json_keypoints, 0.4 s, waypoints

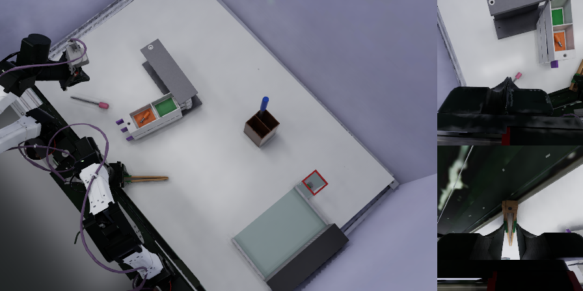R 95 16 17, -1 0 -100, 64 77 0, 24. L 217 303 172, 71 -26 -65, -34 -94 0, 0. Camera 199 -348 1356, 15 18 -97, 75 -66 0
{"right": {"points": [95.3, 15.8, 136.5, 80.5, -1.1, 16.6, 108.8, 33.1, 16.5]}, "left": {"points": [131.7, 334.8, 250.1, 213.9, 293.9, 172.1, 220.7, 312.7, 172.1]}}

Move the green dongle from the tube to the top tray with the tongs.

{"right": {"points": [104.4, 3.1, 196.3, 91.0, -2.0, 76.1, 113.3, 20.9, 76.9]}, "left": {"points": [131.4, 334.7, 249.9, 213.9, 294.8, 171.8, 220.6, 313.6, 171.7]}}
